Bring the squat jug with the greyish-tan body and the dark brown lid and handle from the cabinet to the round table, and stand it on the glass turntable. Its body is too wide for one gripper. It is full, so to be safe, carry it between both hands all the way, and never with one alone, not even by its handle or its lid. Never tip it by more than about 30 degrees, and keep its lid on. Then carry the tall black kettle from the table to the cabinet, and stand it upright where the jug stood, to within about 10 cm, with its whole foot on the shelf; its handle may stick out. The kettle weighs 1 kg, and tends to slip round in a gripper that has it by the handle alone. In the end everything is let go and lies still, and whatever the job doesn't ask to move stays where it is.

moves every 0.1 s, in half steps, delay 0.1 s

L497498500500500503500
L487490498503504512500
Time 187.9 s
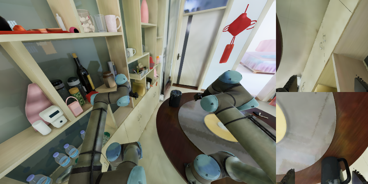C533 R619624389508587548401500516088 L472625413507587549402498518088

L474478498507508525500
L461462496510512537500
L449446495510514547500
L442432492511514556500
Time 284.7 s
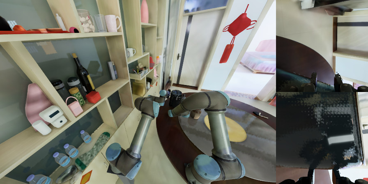C533 R637691487534540585528409531031 L602691513555553565529416545030

R489500504 L515500486
R489500504 L515500486
R489500504 L515500486
R489500504 L515500486
R489500504 L515500486
R489500504 L515500486
R489500504 L515500486
R489500504 L515500486
R489500504 L515500486
R489500504 L515500486
R489500504 L515500486
R486498505 L516498485
R485498507 L520496483
R485492507 L520490483
R485488507 L519484484
R484480505 L519476484
R484472505 L519470484
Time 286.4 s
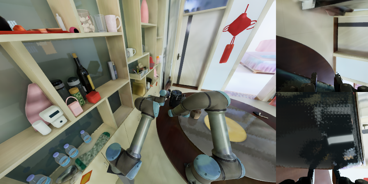C533 R637691487534540585528409532031 L602691513554554564529416546030

R484466505 L519460484502506497500
R484464505 L519458484501506498500
R482464504 L517456483
R481462506 L515456483
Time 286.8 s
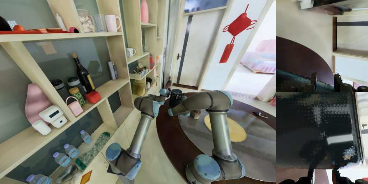C533 R637686487534540585528409532031 L602687513555554564530416546030

R481474506 L515468483
R481486506 L515480483
R482494507 L516490485
R482494507 L516490485
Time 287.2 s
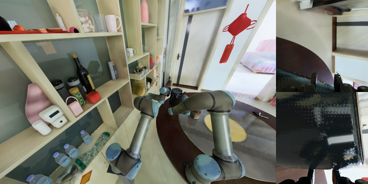C533 R637683487534540585528409532031 L602683512555554564530416546030

R484494505 L518490486
R484494505 L518490486
R484494505 L518490486
R484494505 L517490483
R484494505 L517490483
R484494505 L517490483
R484494505 L518490486
R484494505 L518490486
R484494505 L518490486
R484494505 L518490486
R484494505 L518490486
R482490507 L516488485500502497500
R481486506 L515484483
R478480506502494501500 L510478483
R476476505502494501500 L507474480
R470472503502492501500 L503470480501502498500
R470470503502494501500 L501466478501500498500
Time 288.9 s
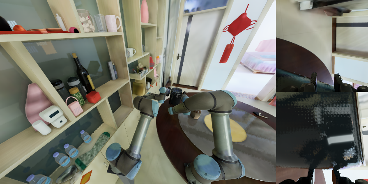C533 R636680487533540586528409532031 L601681512554554564529416546030

R465470504502494501500 L495464479
R463472503502494501500 L494466478500500497500
R460472503502492501500 L491468478500500497500
R463472503502492501500 L494468478
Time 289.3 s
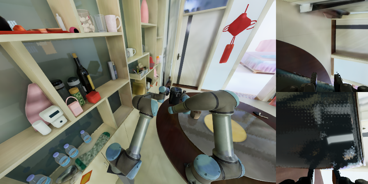C533 R633676486531540586527409532031 L598676510553554566528416546030

R460472503502492501500 L491468481501498498500
R462472501500492503500 L491468478
R459474502500492503500 L488470479501498498500
R462474501502492501500 L491470478500500497500
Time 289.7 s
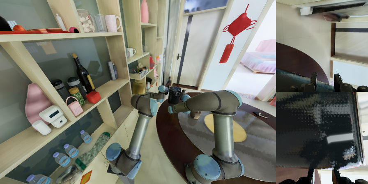C533 R630672486529540587526409533031 L593673509551554567527416547030

R462476501502492501500 L491470478500498497500
R459476502502492501500 L491470478
R459474502502492501500 L487474478501498498500
R459476502502492501500 L490474480
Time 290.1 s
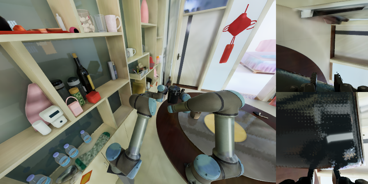C533 R626669485526540588526409533031 L589669507549554568526416548030

R459476502502492501500 L488472479501498498500
R459478502502492501500 L490472480
R457476501502492501500 L487472478500498497500
R459476502500492500500 L488474479
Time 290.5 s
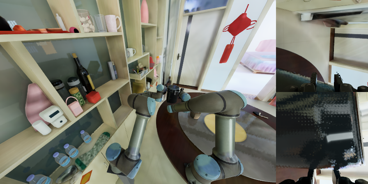C533 R622665484524539589525409534031 L585666506547554570524416548030

R460476500499492502500 L488472479500498497500
R459476502499492502500 L488472479501498498500
R458474499502492501500 L488472479
R460476500502492501500 L490474480501498498500
